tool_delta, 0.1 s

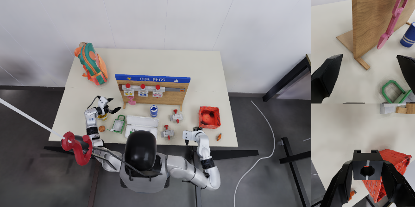R 252 989 321, 3 83 55, 3 -55 83, 36. L -244 964 493, 72 35 60, 66 -9 -75, 81. Camera 1069, 1 89 46, 100 -1 0

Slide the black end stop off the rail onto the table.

R490469503525500502464
